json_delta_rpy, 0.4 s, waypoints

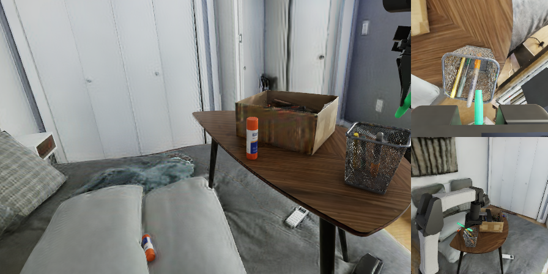R 304 31 182, 3 19 -98, -78 -61 -14, 9. Camera 32 465 304, 88 -28 -39, -32 -94 -6

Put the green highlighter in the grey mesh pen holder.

{"arm": {"position": {"x": 4.2, "y": -1.5, "z": -38.6}, "rotation": {"roll": 0.2, "pitch": 6.1, "yaw": -0.8}, "grip": 0.00}}
